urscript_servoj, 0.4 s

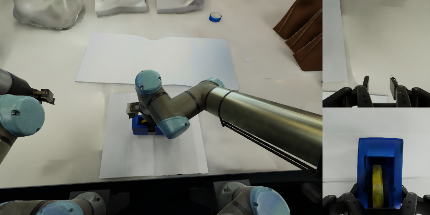R joints 119 -85 121 -126 -90 121, 333 33 101, 0 0 -100, 100 -2 0, 70. L joints 88 -114 126 -117 -90 -2, 384 420 253, 26 0 -97, 1 100 0, 41. Camera 81 24 743, 46 -5 -89, -6 -100 3
servoj([2.0778, -1.4764, 2.1037, -2.2033, -1.5759, 2.1157]) # right
rq_move(51) # right
servoj([1.5274, -1.9883, 2.1930, -2.0459, -1.5744, -0.0297]) # left
rq_move(137) # left

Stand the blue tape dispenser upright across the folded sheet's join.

servoj([2.0781, -1.4495, 2.1205, -2.2453, -1.5763, 2.1160]) # right
rq_move(168) # right
rq_move(138) # left
